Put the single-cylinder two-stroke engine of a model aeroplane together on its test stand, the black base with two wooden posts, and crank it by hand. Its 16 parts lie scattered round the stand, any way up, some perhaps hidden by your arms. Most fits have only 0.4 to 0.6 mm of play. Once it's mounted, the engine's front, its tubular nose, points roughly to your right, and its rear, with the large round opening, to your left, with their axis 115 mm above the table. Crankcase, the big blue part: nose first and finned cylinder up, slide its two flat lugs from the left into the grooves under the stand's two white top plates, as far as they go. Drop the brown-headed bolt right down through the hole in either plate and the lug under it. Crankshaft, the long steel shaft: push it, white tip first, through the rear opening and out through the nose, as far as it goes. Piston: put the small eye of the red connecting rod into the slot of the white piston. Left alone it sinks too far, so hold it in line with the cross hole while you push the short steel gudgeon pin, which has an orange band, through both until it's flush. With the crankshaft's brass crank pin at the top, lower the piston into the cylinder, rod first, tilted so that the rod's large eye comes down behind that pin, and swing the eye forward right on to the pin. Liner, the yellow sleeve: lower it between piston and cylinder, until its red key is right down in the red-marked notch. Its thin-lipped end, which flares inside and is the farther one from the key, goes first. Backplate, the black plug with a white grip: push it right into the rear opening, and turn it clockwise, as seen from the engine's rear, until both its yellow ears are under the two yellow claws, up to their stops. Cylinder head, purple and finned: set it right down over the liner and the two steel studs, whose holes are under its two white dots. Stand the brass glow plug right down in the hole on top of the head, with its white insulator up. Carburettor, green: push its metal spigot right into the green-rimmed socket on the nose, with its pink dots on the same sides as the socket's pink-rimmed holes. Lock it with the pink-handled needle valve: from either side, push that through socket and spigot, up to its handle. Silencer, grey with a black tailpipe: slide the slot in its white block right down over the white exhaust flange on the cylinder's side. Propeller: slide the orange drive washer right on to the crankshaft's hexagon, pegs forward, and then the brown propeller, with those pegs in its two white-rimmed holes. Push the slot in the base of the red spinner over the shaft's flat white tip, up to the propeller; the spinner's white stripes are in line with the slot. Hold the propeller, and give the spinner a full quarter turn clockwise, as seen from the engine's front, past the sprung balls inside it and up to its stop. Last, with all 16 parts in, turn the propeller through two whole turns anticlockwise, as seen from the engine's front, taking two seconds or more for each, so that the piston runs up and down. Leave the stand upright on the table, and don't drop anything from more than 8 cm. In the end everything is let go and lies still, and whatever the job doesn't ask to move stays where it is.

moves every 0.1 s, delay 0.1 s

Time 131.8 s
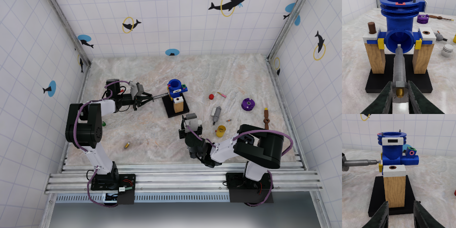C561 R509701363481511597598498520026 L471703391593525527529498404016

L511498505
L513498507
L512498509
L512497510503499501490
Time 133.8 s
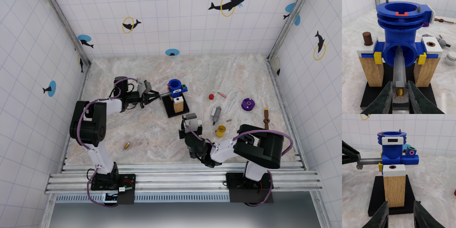C561 R509701363481511597598497520026 L479702393593525527528498404016

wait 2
L502500501
L505499502
L507499502
L508499502
L508500502
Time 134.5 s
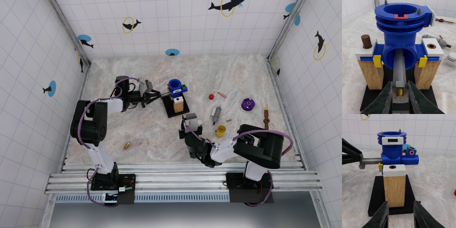C561 R509701363481511597598497520026 L481702394593525526528499404016

L506500503
L506500503
L506499504
L506499503
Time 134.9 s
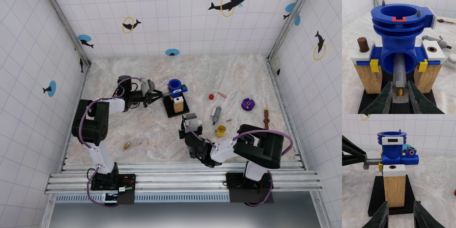C561 R509701363481511597598497520026 L484702394593525526527499404016

L506499503
L507499503
L505499503
L503499502
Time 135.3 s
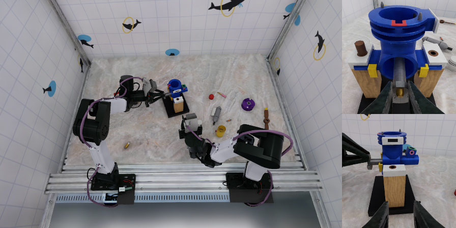C561 R509701363481511597598497520026 L486702395593525526527499404016

hold
hold
hold
L501500501
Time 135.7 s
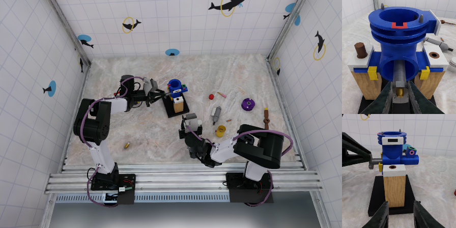C561 R509701363481511597598497520026 L486702395593525526528499404016

L502500501
L503500502
L503500502
L503500502
